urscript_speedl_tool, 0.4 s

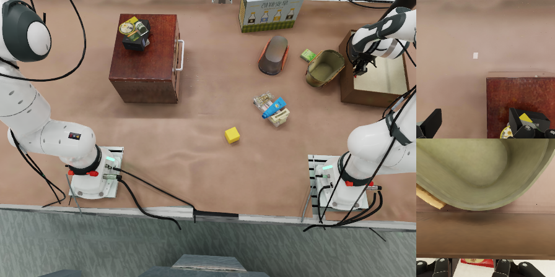R 712 1047 737, -1 100 0, 15 0 99, 48. L -409 686 895, -4 100 8, 100 4 -3, 88. Camera 1080, 0 94 34, 100 0 0

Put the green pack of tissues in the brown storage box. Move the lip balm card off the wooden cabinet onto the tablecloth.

speedl(in_tool([0.000, -0.001, -0.005, -0.01, -0.02, 0.00]), a=5) # right
rq_move(117) # right
speedl(in_tool([0.000, 0.000, 0.000, 0.00, 0.00, 0.00]), a=5) # left
rq_move(1) # left
